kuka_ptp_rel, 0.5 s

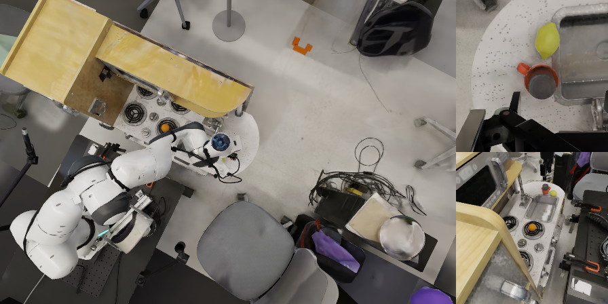R joints -19 52 -14 -90 15 142 -38, 588 -358 140, -2 -1 -100, 2 100 -1, 88. Camera 485 -434 1467, 9 4 -100, 47 -88 1

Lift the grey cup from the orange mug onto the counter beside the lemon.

PTP_REL {A1 -0.82, A2 2.93, A3 0.43, A4 3.43, A5 -0.13, A6 -0.37, A7 -0.36}
